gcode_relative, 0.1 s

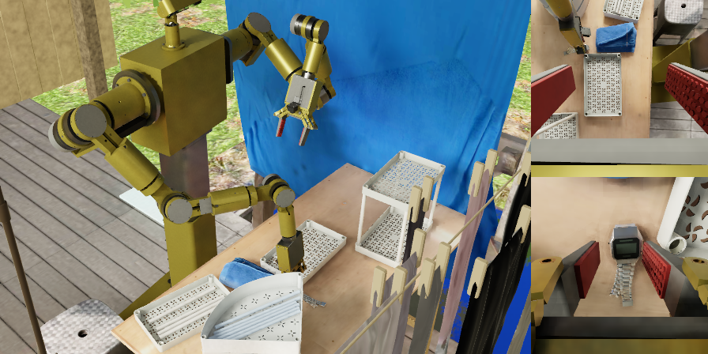R 518 -100 27, 13 1 -99, -6 100 0, 43. L 359 104 417, -3 -42 -91, -100 7 -1, 80. Camera 1217 -1297 1401, -46 68 -56, 83 56 0

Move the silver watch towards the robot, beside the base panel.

T1 G91 G1 X0.6 Y0.3 Z-1.3 A0.0 B0.0 C0.0 S44.2
T2 G91 G1 X0.0 Y0.0 Z0.0 A0.0 B0.0 C0.0 S83.0
